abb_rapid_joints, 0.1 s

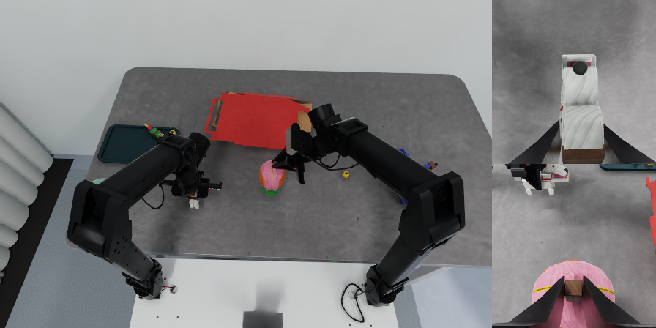R joints 25 97 76 -41 -43 -52, 311 -33 157, 1 76 -65, 100 -3 -3, 13. L joints -22 89 62 -61 0 -17, 246 205 66, 0 0 -100, -6 -100 0, 24. Camera -137 34 872, 53 2 -85, 3 -100 -1
T_ROB_R: MoveAbsJ [25.1,97.3,76.5,-41.1,-43.0,-51.9], vmax, fine, tool0;
T_ROB_R: g_MoveTo 13.0;
T_ROB_L: MoveAbsJ [-21.9,89.1,62.1,-61.2,0.0,-17.3], vmax, fine, tool0;
T_ROB_L: g_MoveTo 23.9;

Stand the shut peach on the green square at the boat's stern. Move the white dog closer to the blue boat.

T_ROB_R: MoveAbsJ [23.7,95.6,76.1,-42.6,-39.2,-48.8], vmax, fine, tool0;
T_ROB_R: g_MoveTo 0.0;
T_ROB_L: MoveAbsJ [-22.7,83.6,56.6,-62.0,0.2,-13.1], vmax, fine, tool0;
T_ROB_L: g_MoveTo 10.9;
